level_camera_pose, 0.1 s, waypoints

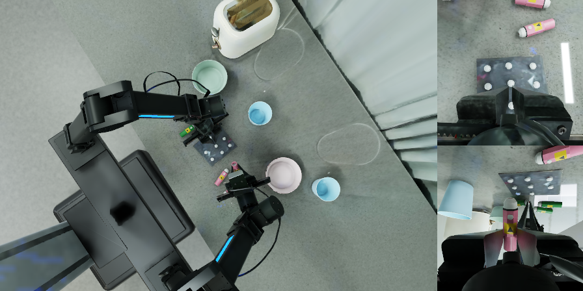R 56 1007 -10, -26 50 83, -92 12 -37, 17. L -17 1083 84, 29 86 -43, -82 -1 -57, 4. Camera 1131, 0 100 6, 100 0 0
R514752248474550583408512463017 L496771271529586457418499443004

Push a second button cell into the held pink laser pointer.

R514752248474550583408513463000 L495772272528586458418498443004
